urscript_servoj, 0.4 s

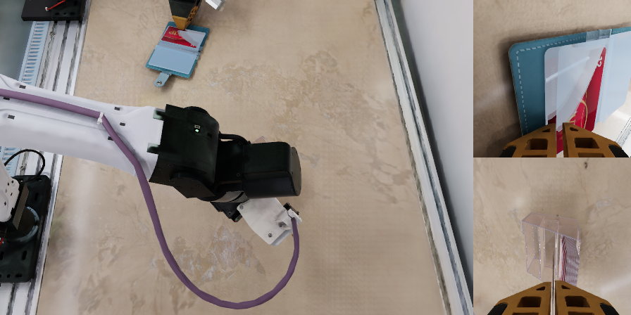R joints -5 106 87 -51 -20 49, 425 -284 143, 35 31 -88, -69 -55 -47, 0. L joints -3 113 62 -51 41 17, 276 180 19, -20 -65 -74, -22 -70 68, 0. Camera 382 -537 753, 2 44 -90, 100 -3 1
servoj([-0.0879, 1.8439, 1.5183, -0.8923, -0.3518, 0.8583]) # right
rq_move(255) # right
servoj([-0.0537, 1.9796, 1.0873, -0.8885, 0.7208, 0.3034]) # left
rq_move(255) # left

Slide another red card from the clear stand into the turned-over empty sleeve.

servoj([0.0371, 1.7255, 1.4167, -0.8098, -0.4150, 0.9331]) # right
